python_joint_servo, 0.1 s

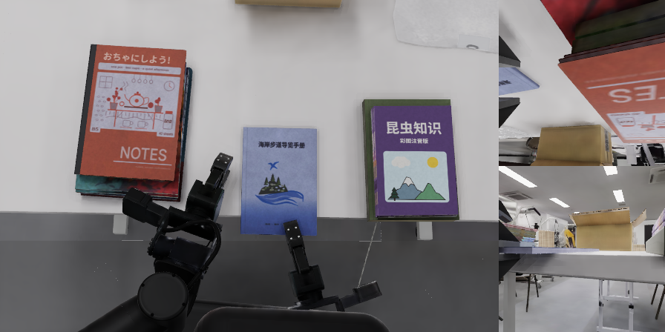R joints 8 -9 54 -58 -116 -26 54, 278 -37 3, 94 34 0, 0 0 -100, 6. L joints 8 28 -47 -101 111 -33 9, 378 102 52, 84 -23 -49, 48 -13 87, 31. Camera 138 31 1152, 22 2 -98, 9 -100 0
right.servo_j([0.140, -0.158, 0.950, -1.007, -2.018, -0.461, 0.946])
right.gripper.move(0.006)
left.servo_j([0.142, 0.490, -0.827, -1.759, 1.935, -0.582, 0.162])
left.gripper.move(0.031)

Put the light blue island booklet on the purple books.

right.servo_j([0.237, -0.327, 0.940, -1.326, -1.984, -0.519, 0.816])
right.gripper.move(0.000)
left.gripper.move(0.032)
